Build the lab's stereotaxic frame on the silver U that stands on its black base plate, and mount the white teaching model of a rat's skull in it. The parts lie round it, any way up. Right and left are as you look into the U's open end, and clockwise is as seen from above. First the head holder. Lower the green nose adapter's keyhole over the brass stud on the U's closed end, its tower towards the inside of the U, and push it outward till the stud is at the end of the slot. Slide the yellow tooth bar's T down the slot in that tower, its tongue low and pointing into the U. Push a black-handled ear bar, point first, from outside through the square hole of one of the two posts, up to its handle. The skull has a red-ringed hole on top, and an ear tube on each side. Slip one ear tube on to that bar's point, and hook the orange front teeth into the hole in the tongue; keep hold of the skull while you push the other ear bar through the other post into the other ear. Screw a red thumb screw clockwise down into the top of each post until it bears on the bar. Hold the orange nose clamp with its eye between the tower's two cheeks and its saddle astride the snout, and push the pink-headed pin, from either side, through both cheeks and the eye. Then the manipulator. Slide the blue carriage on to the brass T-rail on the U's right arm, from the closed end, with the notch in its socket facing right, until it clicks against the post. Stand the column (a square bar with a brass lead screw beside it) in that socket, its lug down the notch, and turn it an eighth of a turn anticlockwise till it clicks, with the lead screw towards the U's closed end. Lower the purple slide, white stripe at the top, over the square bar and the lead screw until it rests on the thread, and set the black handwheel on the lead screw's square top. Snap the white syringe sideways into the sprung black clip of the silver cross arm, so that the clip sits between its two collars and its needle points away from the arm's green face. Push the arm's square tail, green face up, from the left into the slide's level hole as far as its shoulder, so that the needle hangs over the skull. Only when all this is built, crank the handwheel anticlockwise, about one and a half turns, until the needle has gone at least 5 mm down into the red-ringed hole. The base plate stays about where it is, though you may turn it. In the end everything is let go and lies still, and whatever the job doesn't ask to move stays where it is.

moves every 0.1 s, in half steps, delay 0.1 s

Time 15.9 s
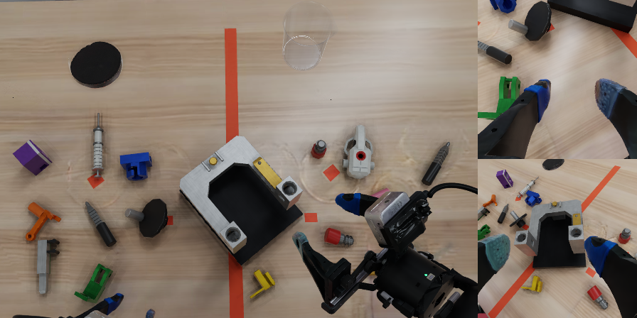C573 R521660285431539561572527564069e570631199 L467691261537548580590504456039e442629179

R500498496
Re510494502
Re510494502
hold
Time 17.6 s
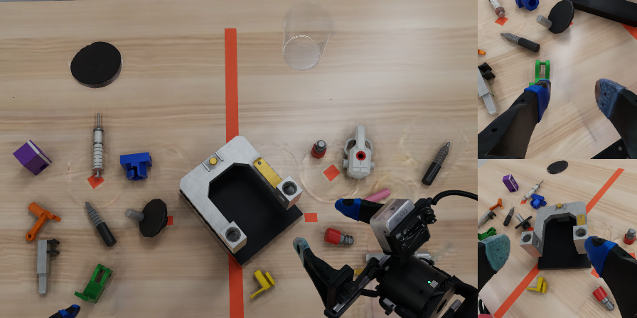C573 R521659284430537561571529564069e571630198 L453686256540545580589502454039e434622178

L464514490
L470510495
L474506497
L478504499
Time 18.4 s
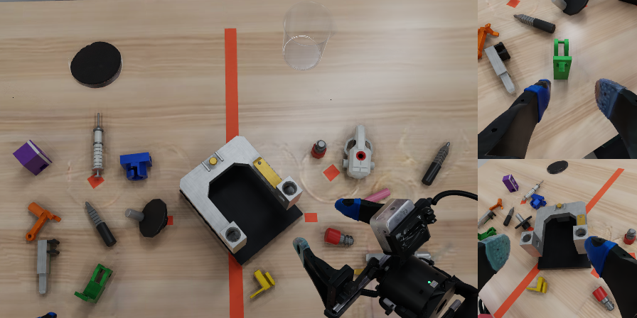C573 R521659284430537561571529564069e571630198 L446690255540546579589502454039e430622181

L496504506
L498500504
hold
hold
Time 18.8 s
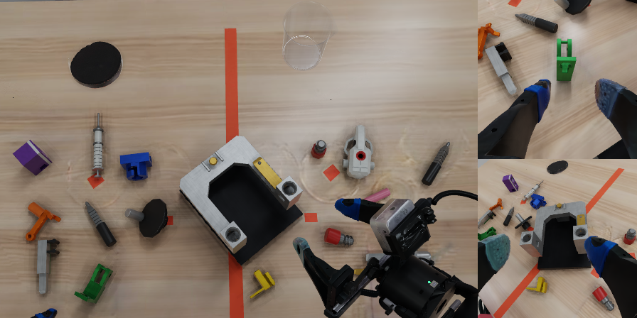C573 R521659284430537561571529564069e571630198 L445691256540546579589502454039e430623182

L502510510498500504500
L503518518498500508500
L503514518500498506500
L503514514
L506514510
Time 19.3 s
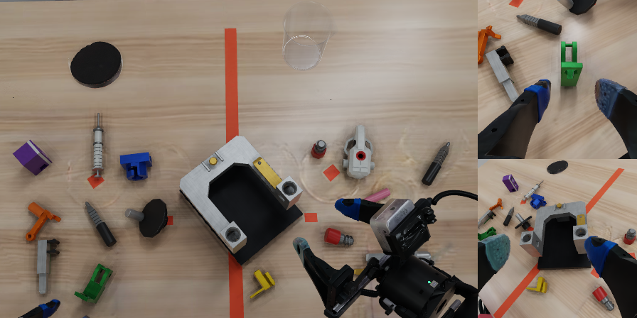C573 R521659284430537561571529564069e571630198 L446693259539548579589504454039e431625184

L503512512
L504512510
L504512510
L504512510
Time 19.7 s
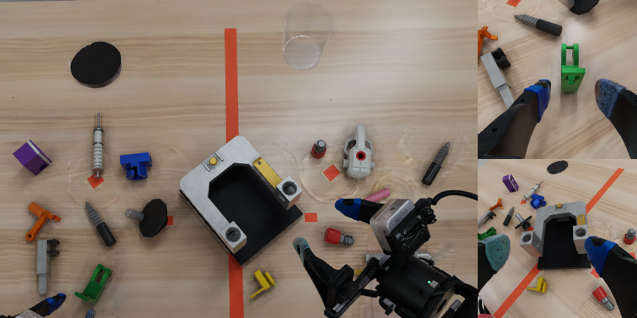C573 R521659284430537561571529564069e571630198 L447695261538548579589504454039e431627186

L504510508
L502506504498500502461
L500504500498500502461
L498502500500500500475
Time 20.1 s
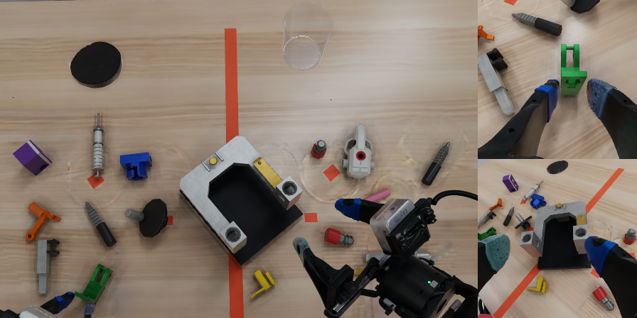C573 R521659284430537561571529564069e571630198 L447697262538549579589504454022e432629187

L498502500500500500481
L500500500500500502481
L500500500500500502481
hold
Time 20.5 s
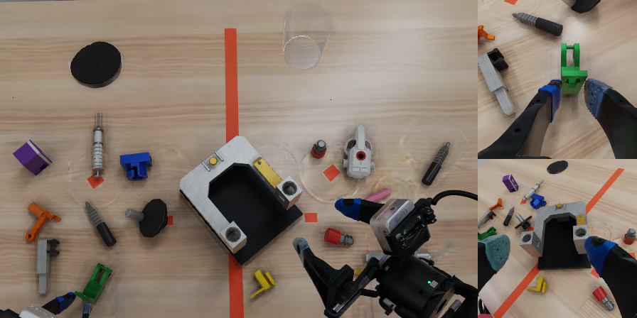C573 R521659284430537561571529564069e571630198 L447697262538549579589504454020e432629187

hold
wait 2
R494500494508488500500 L510472500504506498490
R487500487516474503500 L520444501506514494490
R492502492512482501500 L516454503504510494490
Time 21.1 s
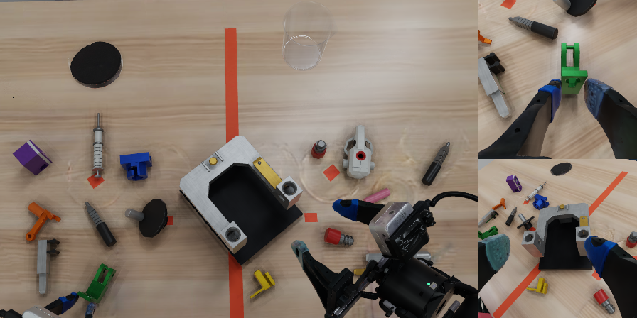C573 R520659283426534559567528569069e572629199 L449694262541547578587504452020e432628186

R494502496512482501469e535482528 L524466505508516492490
R486500489516474503469e540480538 L542470504513526489490
R487504485518468501481 L550464506515532487490
R485504485518470503500 L548462508515532487490e471496533
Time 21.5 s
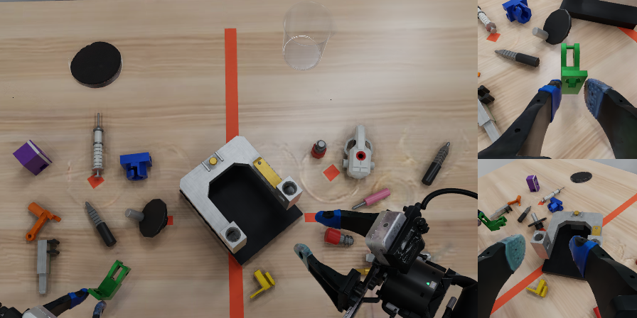C573 R517659280417526549554521581040e577627204 L456686263554539575580502441020e429626187

R487502487520470503500 L548464508517532487490e468496537
R487502485520470501500e532480555 L548466506517532487490
R489504485518470501500 L548466506515532487490
R489504487518470501500 L546464508515530487490
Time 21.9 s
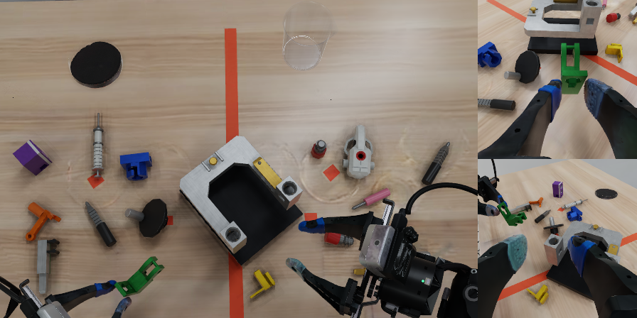C573 R513659276407518533535509593038e580626212 L466679263573525564565503424020e424626193

R489502487518470503500 L546462508515530487490
R489502487518470503500 L546462508515532487490e480502551
R489504487518470501500 L546462508515532487490e480502555
R488502489520470501500 L544464508517530487490
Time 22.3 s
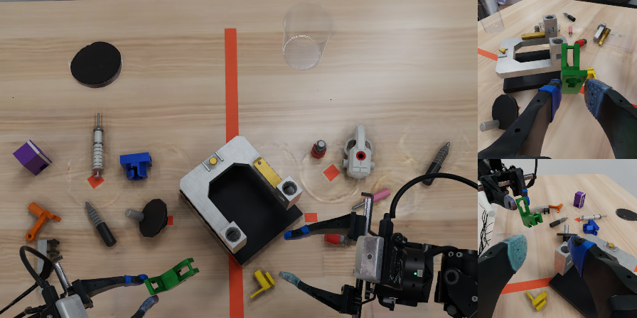C573 R509659272402513514514497599038e581626221 L476672264587512547547506412020e422628201

R486500489520470503500 L546464508517530485490
R482500489520470505500 L546464508515530487490
R486498495510484504500e498494538 L528476507508518490490e494500542
R494496504e507484526 L524478507508516490490e492496544
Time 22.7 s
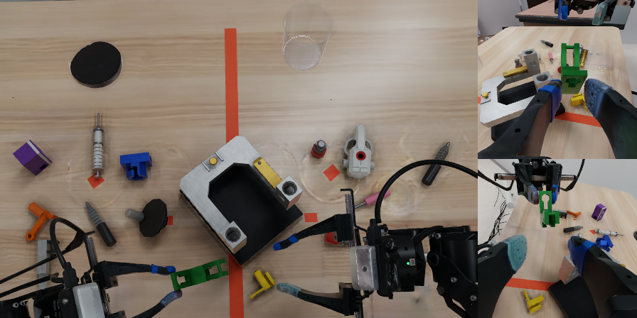C573 R506659269401510495494485599038e580626228 L485665264596500529529513405020e422630210

L526480501508520492490
R504500504 L526476507510518492490
R502500504 L514484505504510494490
R502500504e507484516 L514488503502508494490e497494528
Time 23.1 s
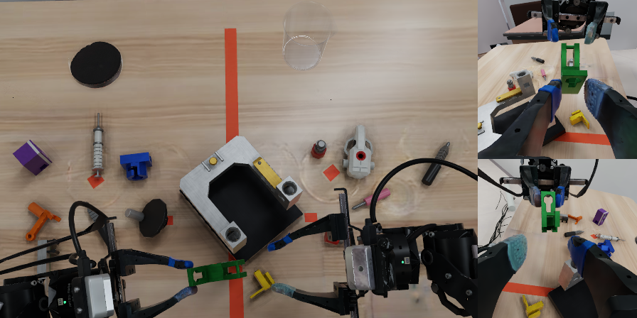C573 R505659269401509494492484598038e580625231 L490662265598495518518517403020e422630217

R502498504e509482518 L514488503504510494490e495492532
R504502500 L512486505506510496490
L508488506504508496490
L510488502504508494490
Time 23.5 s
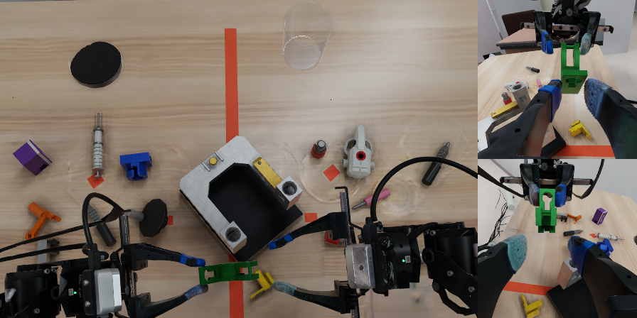C573 R506659269401510494493484598038e581623233 L493660265599491511512520403020e422630221

L512490503504508496490
Re505486516 L514488503502508496490e499492528
Re505486516 L508490502e495488526
L500496502
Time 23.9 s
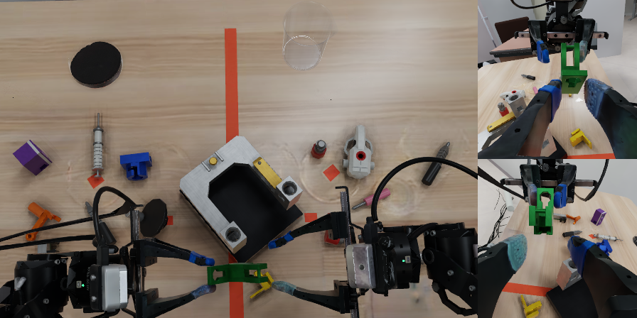C573 R506659269401509494493484598038e581622234 L496658265599489504507522403020e423630225

L496498504
L496498504
L496498504
L496498502
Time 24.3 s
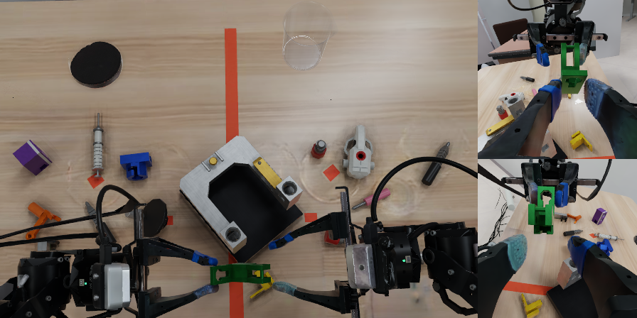C573 R506659269401510494493484598038e581622234 L496658265599488504506522403020e423630226

hold
hold
hold
hold
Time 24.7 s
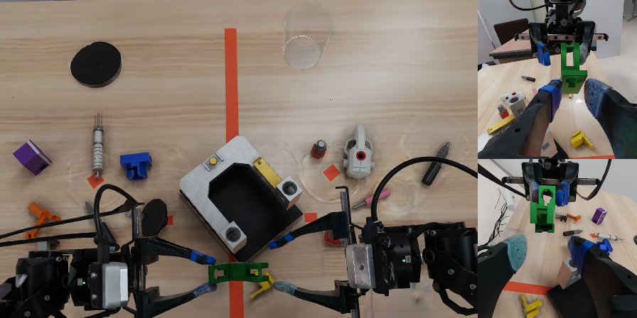C573 R506659269401510494493484598038e582621234 L495658265599488504507522403020e423629226

R486500495502504500500
R472498491502508500500
R477496487
R480496493
R480498499
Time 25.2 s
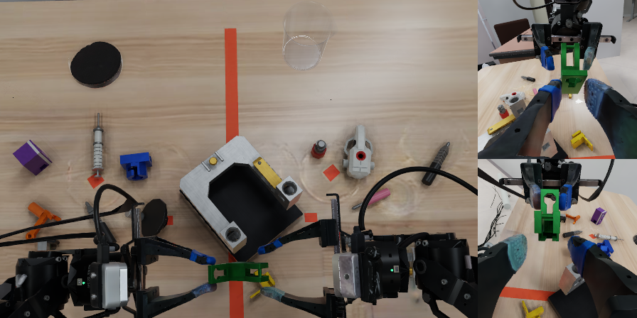C573 R502660268401511498496483599038e582622233 L495658265599488504507522403020e423629226

R476498497
R478496495
R478496495
R478498497
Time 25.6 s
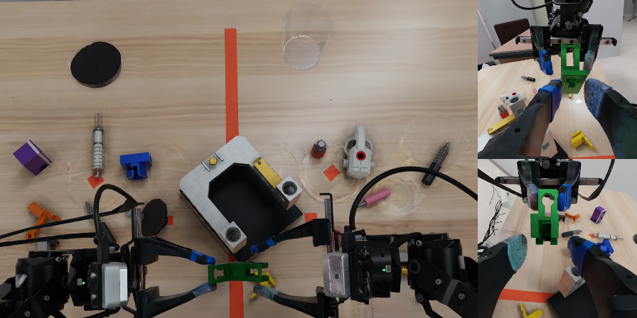C573 R500660268401512498496483599038e581623234 L495658265599488504507522403020e423629226

R476496497
R476496497
R482496495500498504462
R488496495500498504462
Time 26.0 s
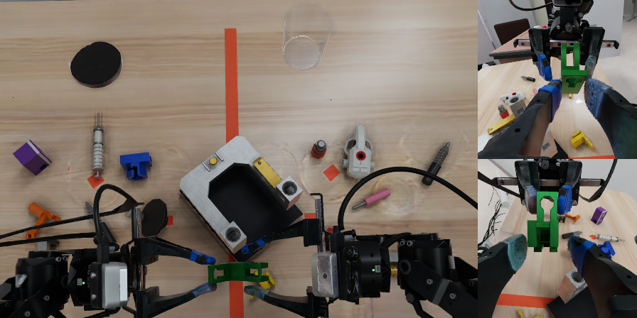C573 R498661268401512498496483599031e580624234 L495658265599488504507522403020e423629226

R492496498500500504477
R492496498500500504481
R492496498500500504481
R492496498500500504481
